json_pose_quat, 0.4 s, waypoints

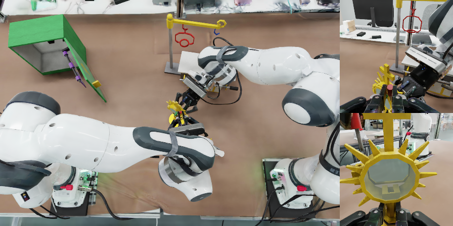R 277 14 110, -67 65 -35, 70 71 0, 17. L 227 -2 237, 90 15 -42, 17 -99 2, 10. Camera -38 26 1051, 32 2 -95, 0 -100 -2
{"right": {"position": [0.277, 0.014, 0.110], "rotation": [0.527, -0.312, -0.761, -0.214], "gripper": 0.017}, "left": {"position": [0.227, -0.002, 0.237], "rotation": [0.037, -0.838, -0.078, -0.539], "gripper": 0.010}}

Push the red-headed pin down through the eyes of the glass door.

{"right": {"gripper": 0.000}, "left": {"position": [0.222, -0.008, 0.226], "rotation": [0.044, -0.844, -0.072, -0.530], "gripper": 0.000}}
